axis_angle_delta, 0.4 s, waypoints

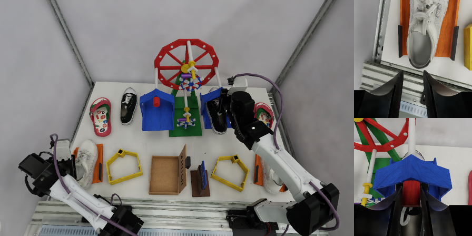R 407 -161 308, 96 9 -27, 9 -100 0, 26. L 117 447 152, 54 25 -80, 24 -96 -13, 28. Camera -127 33 931, 57 0 -82, 3 -100 3

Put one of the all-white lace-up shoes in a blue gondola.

right position: 0.0 0.0 0.0; rotation: -0.83 -0.50 0.26 0.1; gripper: 0.0
left position: 0.4 0.8 -1.8; rotation: -0.39 0.83 0.40 0.4; gripper: 2.8
